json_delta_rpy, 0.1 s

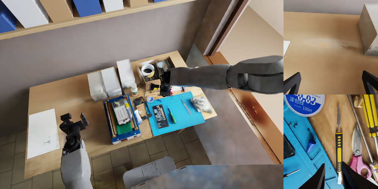R 554 -243 42, 0 0 -100, 90 -44 0, 24. L 549 338 121, 89 6 -44, 7 -100 0, 89. Base. Head -18 62. Camera 178 37 915, 43 -14 -89, -32 -95 -1

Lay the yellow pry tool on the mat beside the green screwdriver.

{"right": {"position": {"x": -1.4, "y": -1.1, "z": -3.9}, "rotation": {"roll": 0.2, "pitch": 0.5, "yaw": 0.2}}}
